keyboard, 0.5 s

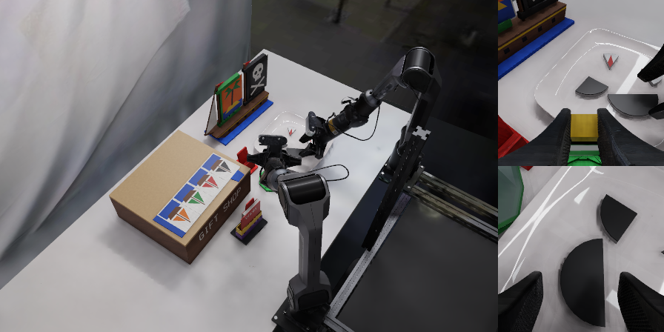R 185 1107 939, -64 76 7, 8 -2 100, 54. L 81 1036 862, 8 49 87, 100 -1 -9, 20. Camera 1158, 0 79 61, 100 0 0

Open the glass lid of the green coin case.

L> a2 r1 s1 k5 q10 x12
